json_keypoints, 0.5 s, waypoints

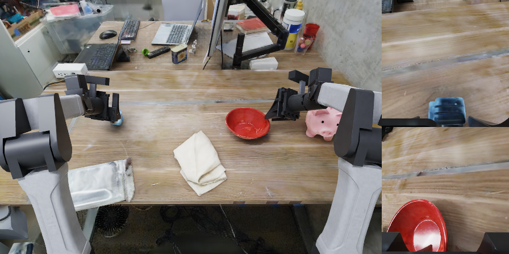R 512 -275 66, 59 48 -65, 19 -86 -47, 35. L 551 333 51, 76 -18 -62, -22 -98 1, 74. Camera -73 25 639, 69 0 -72, -1 -100 -1
{"right": {"points": [442.0, -332.5, 144.6, 507.3, -251.1, 79.2, 517.6, -298.8, 53.4]}, "left": {"points": [459.5, 354.6, 125.8, 540.9, 287.3, 52.0, 561.4, 378.9, 50.8]}}

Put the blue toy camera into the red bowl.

{"right": {"points": [452.1, -323.3, 123.3, 516.2, -242.8, 55.5, 525.0, -291.4, 29.2]}, "left": {"points": [476.2, 348.4, 116.8, 559.7, 282.9, 43.7, 578.5, 374.9, 43.1]}}
